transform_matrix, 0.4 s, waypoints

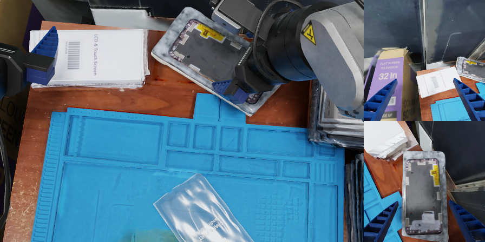R 484 -67 56, 22 42 -88, 89 -46 0, 94. L 429 225 229, 79 -12 -61, -14 -99 1, 102. Camera 131 -17 910, 28 3 -96, 10 -100 0
right matrix: 0.408 0.885 0.222 0.484 0.779 -0.465 0.420 -0.067 0.475 0.002 -0.880 0.056; gripper: 0.094
left matrix: 0.603 -0.141 0.785 0.429 -0.077 -0.990 -0.119 0.225 0.794 0.011 -0.608 0.229; gripper: 0.102

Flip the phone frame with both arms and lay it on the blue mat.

right matrix: 0.409 0.886 0.220 0.485 0.780 -0.464 0.420 -0.065 0.474 0.000 -0.881 0.037; gripper: 0.093
